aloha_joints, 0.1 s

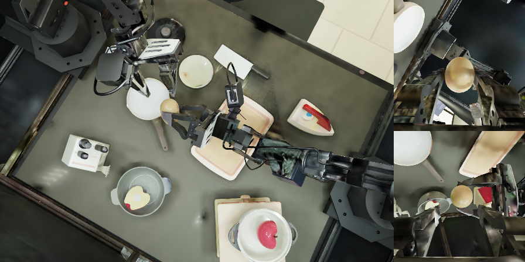R joints 9 -18 34 -40 53 101, 49 -114 212, 41 49 -77, -38 86 34, 53. L joints 8 17 34 9 -42 52, 69 -80 167, 5 -99 -13, 57 -8 82, 40. Camera 152 34 773, -12 -7 -99, -48 88 0
[0.137, 0.291, 0.591, 0.152, -0.738, 0.900, 0.74, 0.159, -0.314, 0.600, -0.693, 0.923, 1.763, 0.98]

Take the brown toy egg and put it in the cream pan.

[0.146, 0.296, 0.593, 0.153, -0.739, 0.896, 0.50, 0.151, -0.312, 0.595, -0.700, 0.917, 1.763, 1.00]
